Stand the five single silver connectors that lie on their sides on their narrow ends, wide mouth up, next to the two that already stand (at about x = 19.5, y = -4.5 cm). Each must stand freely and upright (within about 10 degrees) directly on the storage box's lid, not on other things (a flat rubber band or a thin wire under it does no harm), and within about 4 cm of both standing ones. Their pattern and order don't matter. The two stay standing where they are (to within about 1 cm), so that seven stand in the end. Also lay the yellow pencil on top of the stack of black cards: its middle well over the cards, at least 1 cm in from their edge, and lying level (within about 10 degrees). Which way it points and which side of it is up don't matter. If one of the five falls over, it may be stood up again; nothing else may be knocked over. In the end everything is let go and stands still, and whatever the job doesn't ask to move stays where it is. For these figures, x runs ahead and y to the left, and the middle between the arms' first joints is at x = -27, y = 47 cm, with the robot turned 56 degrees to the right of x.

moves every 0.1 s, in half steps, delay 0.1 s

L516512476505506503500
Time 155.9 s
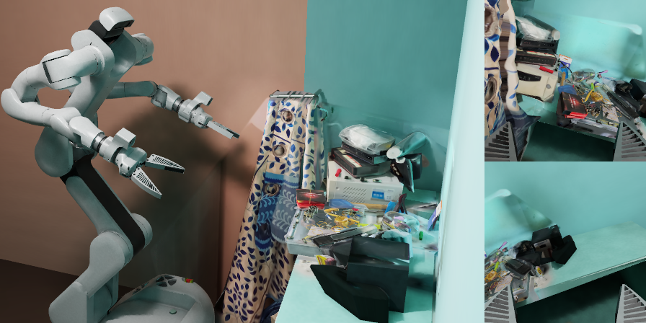C520 R452655625587538469457528414119e318611711 L498658753586540469481470406119e343610794

L530524455511512505500
L527510462507510503500e556558546
L530506461506510501500e563558545
L535520450510512502500
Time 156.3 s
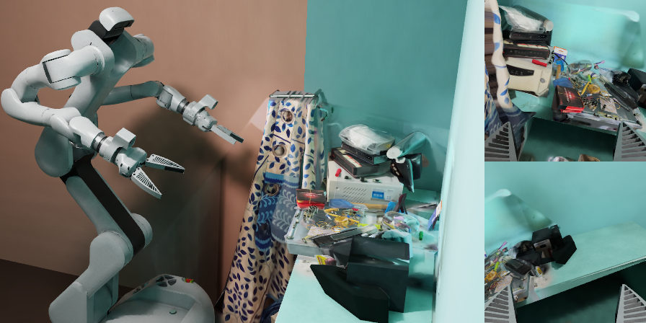C520 R452655625587538469457528414119e318611711 L502662746583545467477474406119e350619798

L536522446509512504500
L539518450510510502500
L543520445510510502500
L541520451507510503500
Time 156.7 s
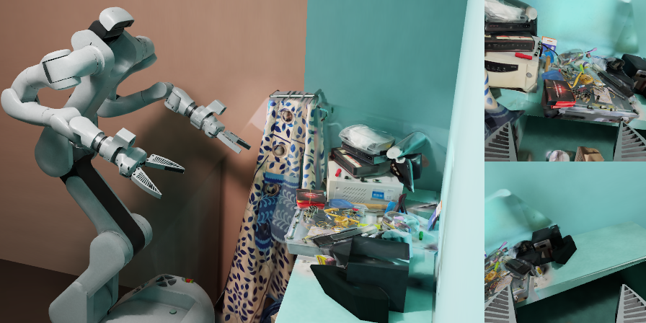C520 R452655625587538469457528414119e318611711 L509668735578551463469480407119e368635800

L543518452510512502500e599554496
L543522447510512502500e606550495
L538518447507510503500
L538520447509510504500
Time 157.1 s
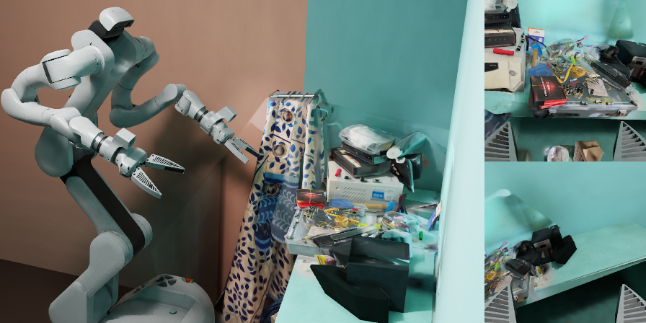C520 R452655625587538469457528414119e318611711 L516673725573556461463485408119e387645797

L542520444509512504500
L540518453510510502500
L540518453510510502500e593514486
L544522450509510504500e597510486
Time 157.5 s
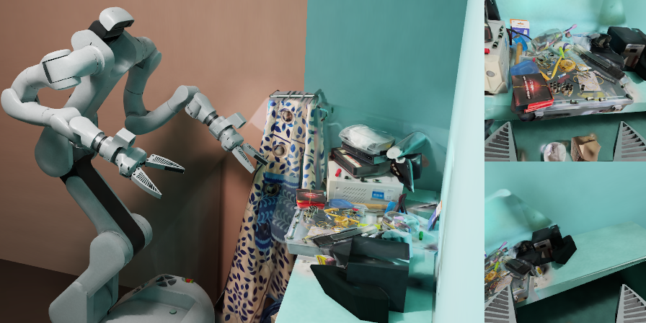C520 R452655625587538469457528414119e318611711 L523678714568561460457489411119e405650793

L540520453509510504500
L541520451509512504500
L541522446509512504500
L543518456510510502500
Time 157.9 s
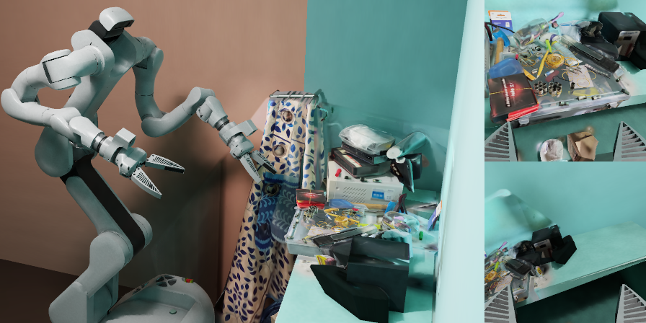C520 R452655625587538469457528414119e318611711 L529683705563566458451492413119e420650791

L541518455510510502500
L540520457510508502500
L536514462508508502500
L525510470505506503500
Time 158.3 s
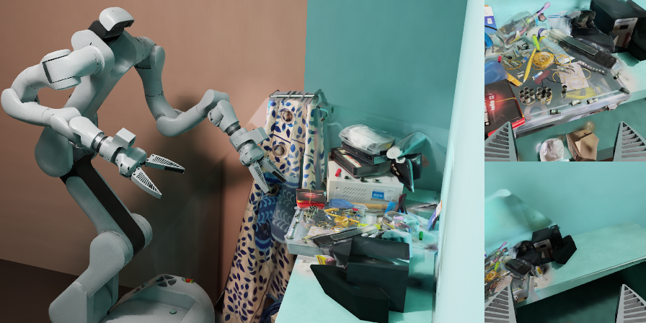C520 R452655625587538469457528414119e318611711 L537688695558570459445497417119e437647788

L520508476505506503500
L517508479505506503500e547478504
L516506485504504502500e542476509
L519502491503502499500
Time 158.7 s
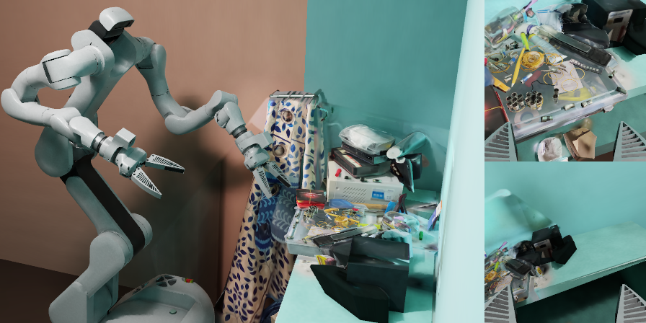C520 R452655625587538469457528414119e318611711 L539690691555573459442498419119e445644786

L515502492503502499500
L510502489502504501500
L507502490e531478510
L506502492502502501500e533476514
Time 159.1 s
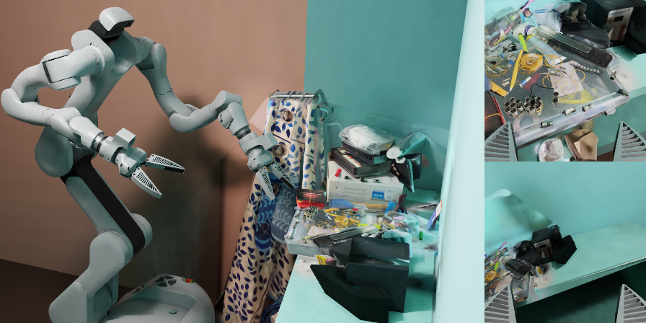C520 R452655625587538469457528414119e318611711 L541691688554573458440499420119e450641787

L513502500504502500500
L512500497
L504500495
Le510490507
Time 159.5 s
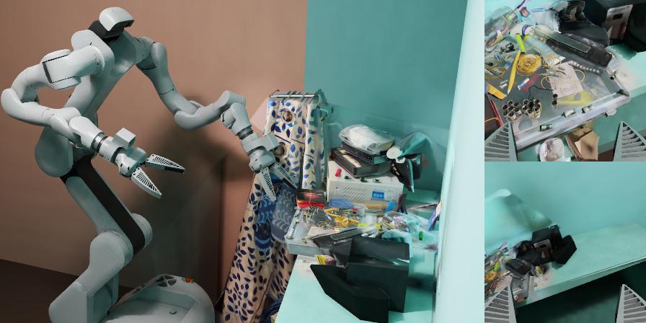C520 R452655625587538469457528414119e318611711 L542692688553574459439500421119e455638788

Le509492509
L505498503
hold
hold
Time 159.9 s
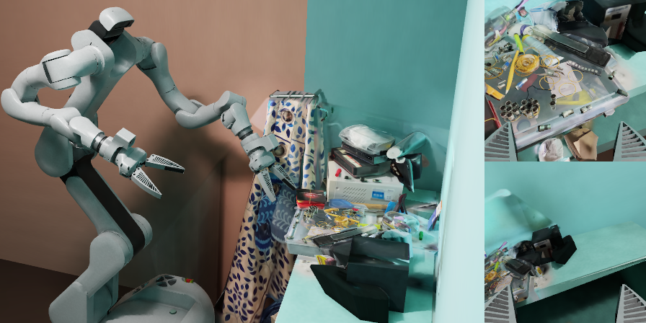C520 R452655625587538469457528414119e318611711 L542692687553574459439500421119e456637789

hold
hold
hold
hold
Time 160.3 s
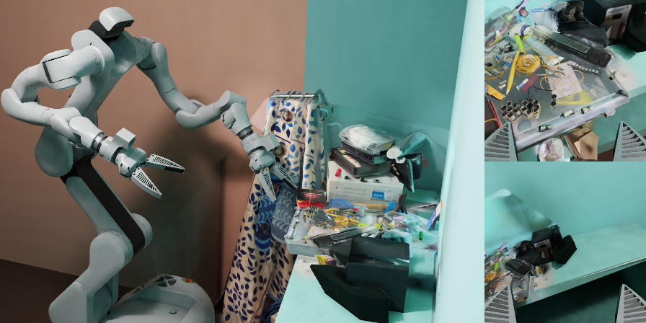C520 R452655625587538469457528414119e318611711 L543692687553574459439500421119e456637789

hold
hold
L529498500500498500460
L558496503498498499460
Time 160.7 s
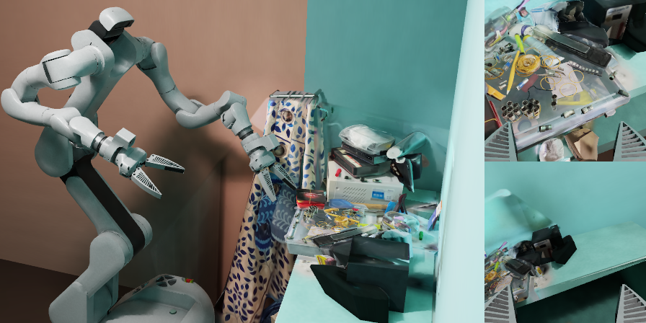C520 R452655625587538469457528414119e318611711 L544692687553575459439500421098e458636789

L547492502499498497460e536466513
L552494507500498496460e539462512
L569494508499498497461
L575492511499498497485
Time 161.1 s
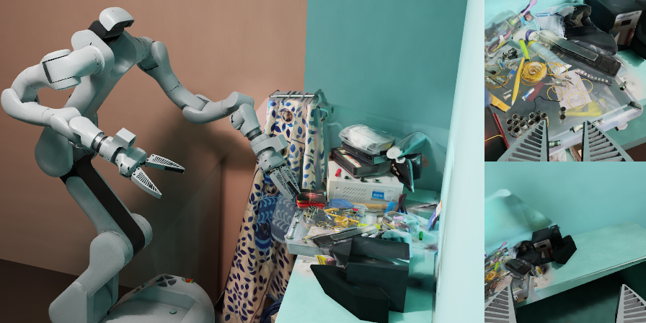C520 R452655625587538469457528414119e318611711 L552692687553574459439499420034e463631790

L574492506
L577494505499498497500
L574492506
L573496505500498496500
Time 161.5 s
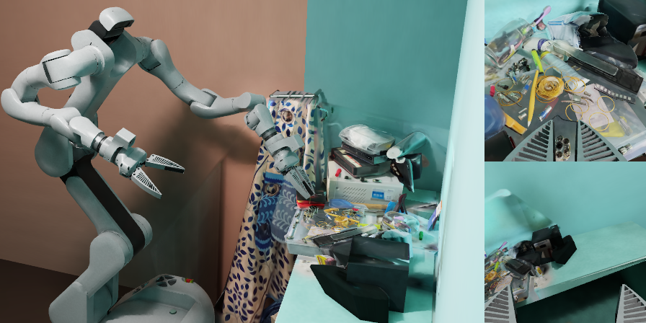C520 R452655625587538469457528414119e318611711 L566692688554573459440499420025e471624788

L574502506
L570502506499496497500
L563512503
L552526498
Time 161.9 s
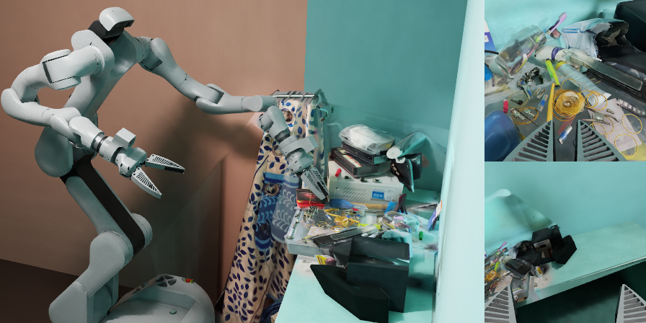C520 R452655625587538469457528414119e318611711 L580694689556572459442500419025e476618784

L544526501
L535516501499498497500
L522516499
L512520497
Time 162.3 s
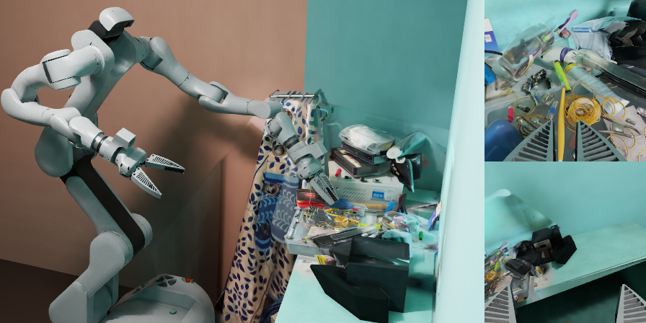C520 R452655625587538469457528414119e318611711 L587699690557572460443500418025e480615779

L508520497
L508514497
L505512498
L505510498
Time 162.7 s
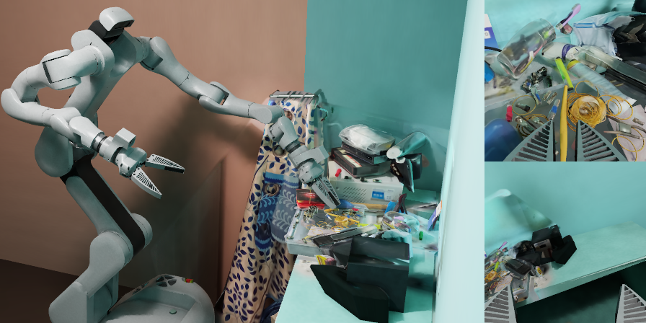C520 R452655625587538469457528414119e318611711 L589703690557572460443499418025e480614777

L504510497499500497500
L504508497
L503514499
L500512500
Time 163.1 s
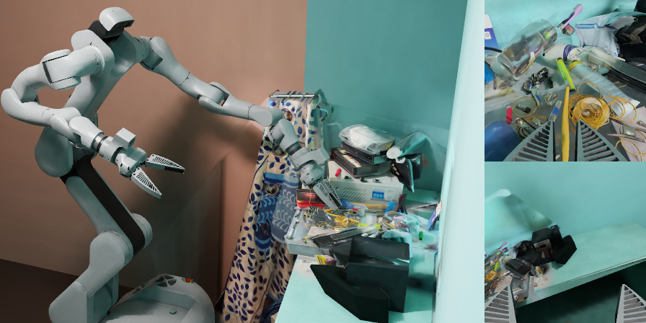C520 R452655625587538469457528414119e318611711 L590705690558571459443500418025e480615776

L501504498
hold
hold
hold
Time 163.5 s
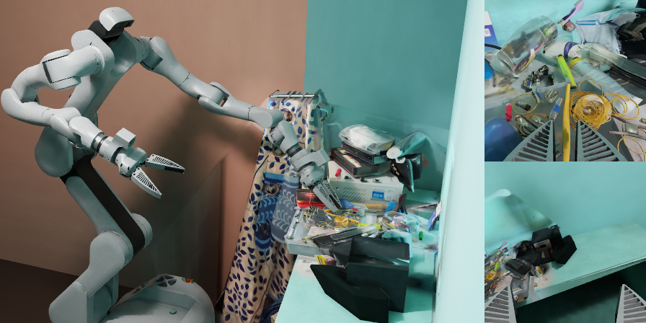C520 R452655625587538469457528414119e318611711 L590706690558571460443500418025e480614775

hold
L505512494500500500495
L512522488500498500495
L510520489500498500495
L504514491
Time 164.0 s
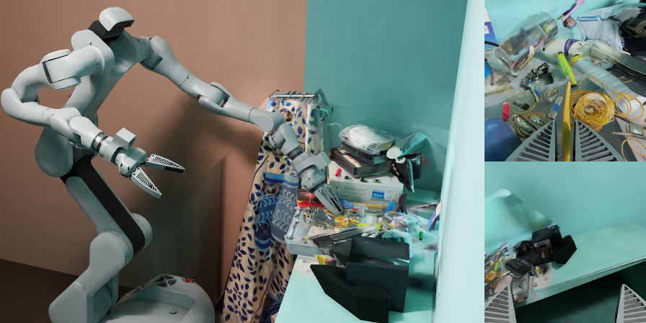C520 R452655625587538469457528414119e318611711 L592709689558571460444500417019e481614772

L501512498
L500510500
L500508500
L501506498
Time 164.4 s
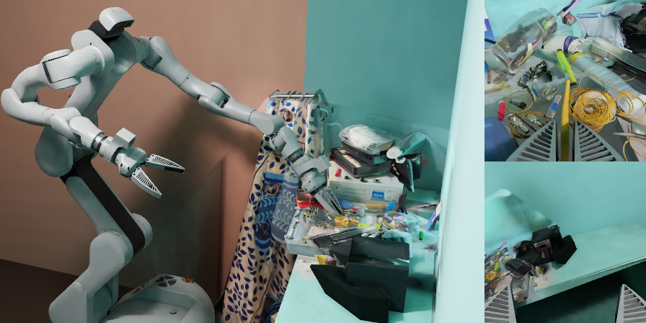C520 R452655625587538469457528414119e318611711 L592711688558571460444500417018e481613769

L500504500500500500495
L498504499500500500495
L497502501500500500495
L497504501500500500495
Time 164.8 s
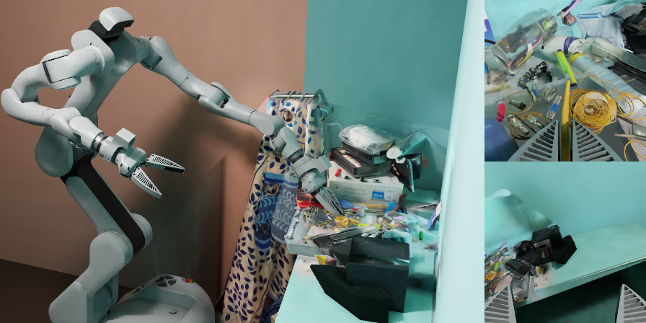C520 R452655625587538469457528414119e318611711 L592711688558571460444500417012e481613769

L499504502500500500495
L499502502500500500495
L497502501502500501495
L497502501502500501495
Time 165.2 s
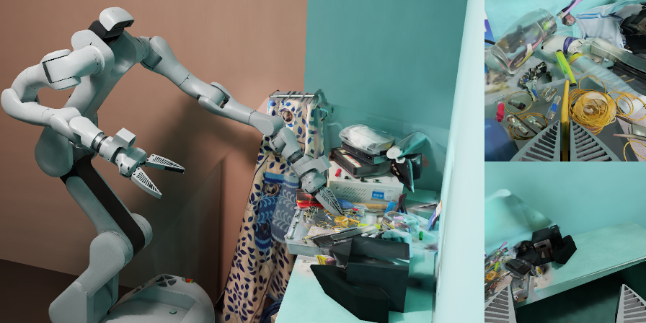C520 R452655625587538469457528414119e318611711 L592711688559570460444500417007e481614769

L500498504500498500508
L502494505500496500500
L501474503
L501454498
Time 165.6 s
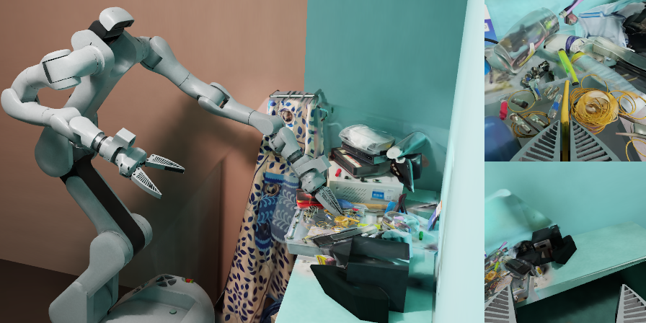C520 R452655625587538469457528414119e318611711 L592710689559571461445501417008e481614771

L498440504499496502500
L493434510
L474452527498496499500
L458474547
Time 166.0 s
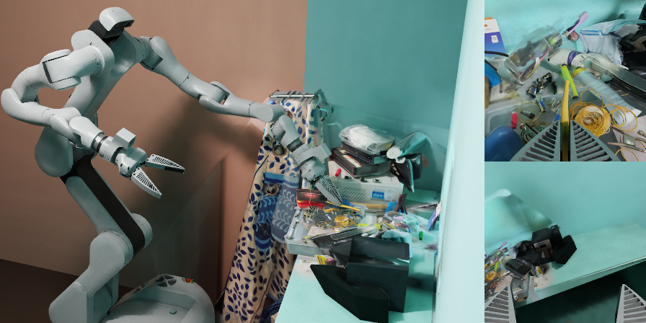C520 R452655625587538469457528414119e318611711 L591699690560571462447500415006e480615776

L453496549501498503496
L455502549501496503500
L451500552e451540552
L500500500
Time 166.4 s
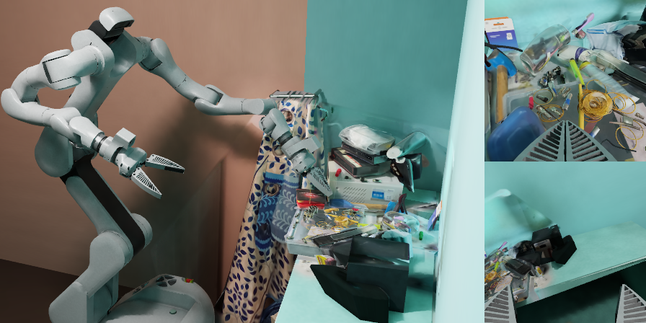C520 R452655625587538469457528414119e318611711 L583695700561570464449500414000e474620787

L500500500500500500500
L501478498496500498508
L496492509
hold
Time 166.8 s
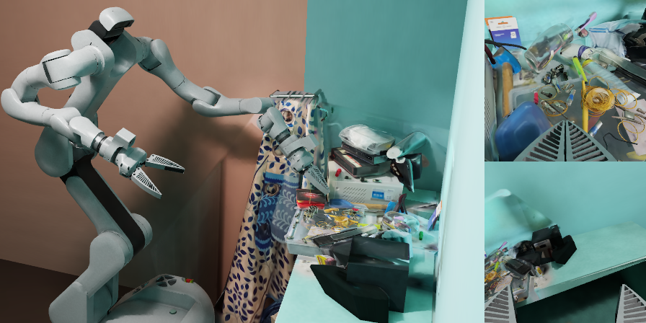C520 R452655625587538469457528414119e318611711 L583695701561571464449500414000e472622789

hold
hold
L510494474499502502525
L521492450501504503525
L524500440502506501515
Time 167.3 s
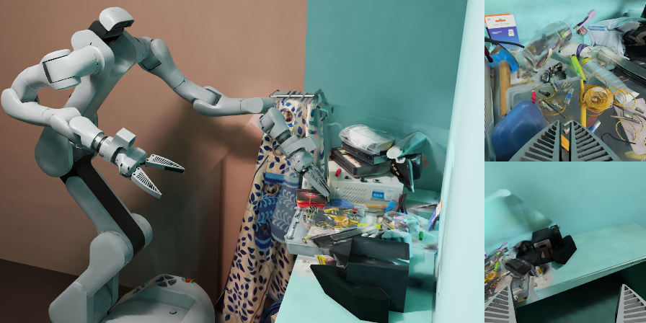C520 R452655625587538469457528414119e318611711 L583696699560572464448499414016e473621787

L524508449500506500500
L521512461500504500500
L517504473
L511508481500502500500
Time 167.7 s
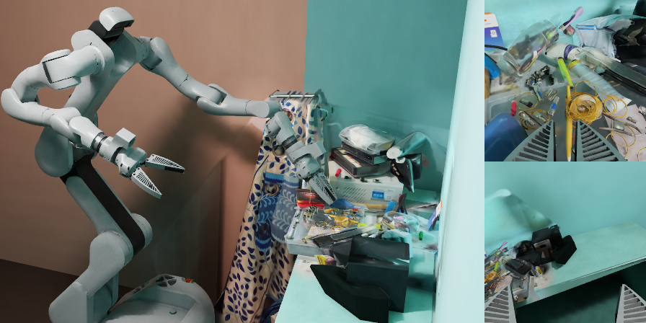C520 R452655625587538469457528414119e318611711 L586699690557573463446500416024e478617778

L508514488500504500500
L507512494
L506508496500502500500
L504508495
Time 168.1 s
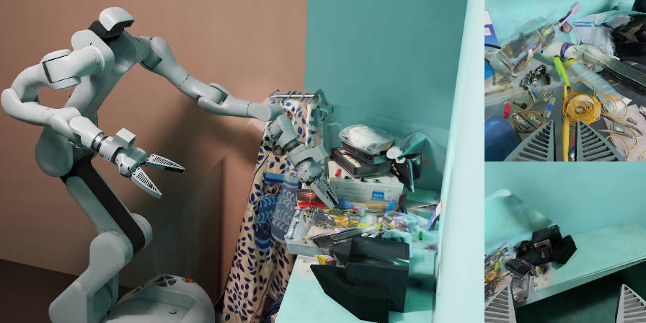C520 R452655625587538469457528414119e318611711 L587702689556573462444499417024e479616775

L505506494
L503506493501502498500
L503506495
L504506495500502500500
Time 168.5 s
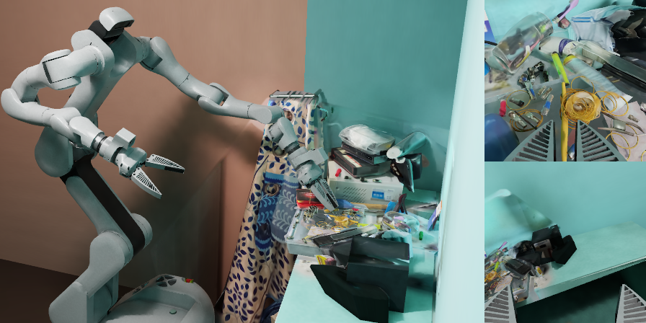C520 R452655625587538469457528414119e318611711 L587704688556574462444499417024e480615774

L504502495
L506496496
L504494497
L504496497
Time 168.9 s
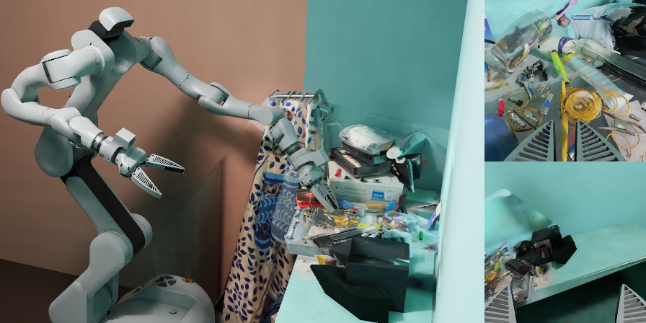C520 R452655625587538469457528414119e318611711 L587705688555574461443499418024e480615773

L504496497
hold
L502498496
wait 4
L504510497502502501492
L506518496502502501492
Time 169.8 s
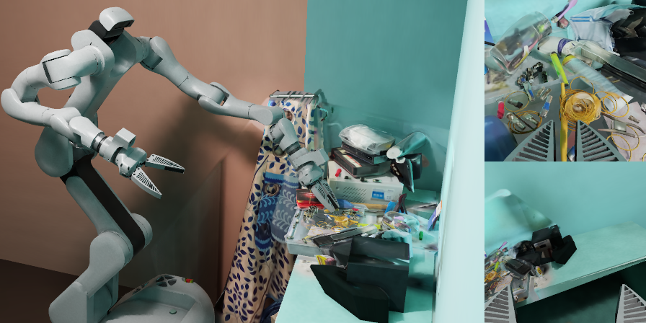C520 R452655625587538469457528414119e318611711 L588706688555574461443499418022e481614773

L511514496502502501500
L508510497
L505506498
L501508498
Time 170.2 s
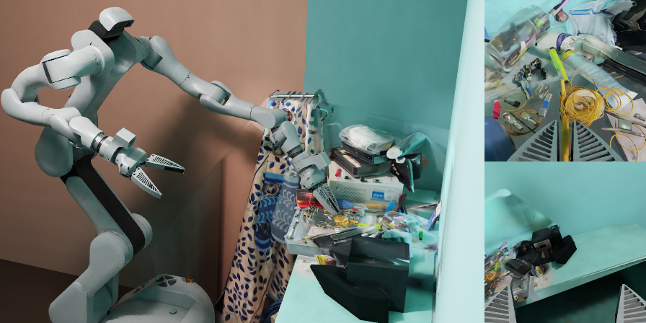C520 R452655625587538469457528414119e318611711 L589709687554575461442500419015e482612769

L501510498
L501510498
L500508500
L500508500
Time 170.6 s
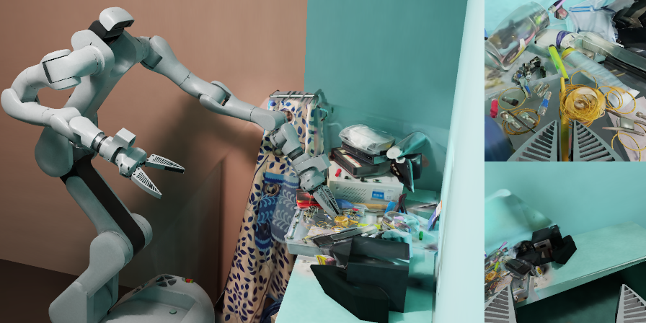C520 R452655625587538469457528414119e318611711 L589710687554575461442500419015e482612768

L500508500
hold
hold
hold
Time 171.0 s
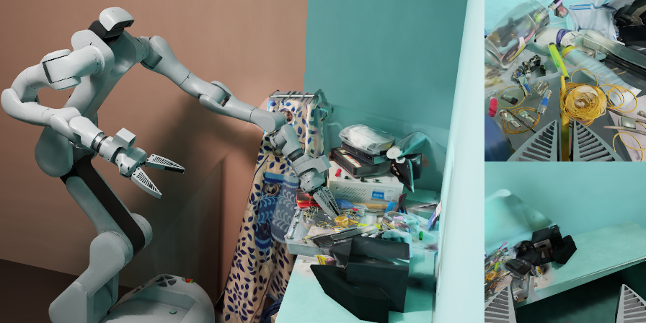C520 R452655625587538469457528414119e318611711 L589711687554575461442500419015e482612767

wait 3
L500502500500500500495
L500502500500500500495
L498502499500500500495
L498500499500500500495
L499500502500500500495
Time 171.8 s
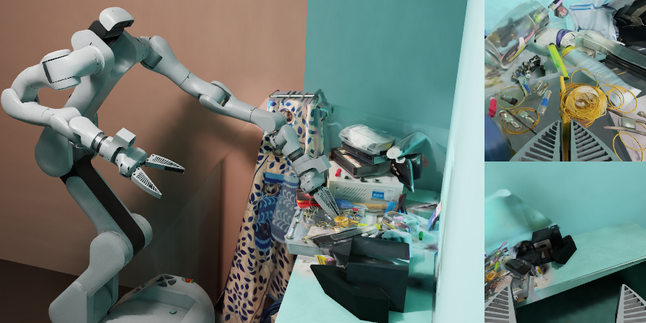C520 R452655625587538469457528414119e318611711 L589711687554574461442500419008e482612767

L498502504500500500495
L498502504500500500495
L499502502500500500495
L502500501500498500508
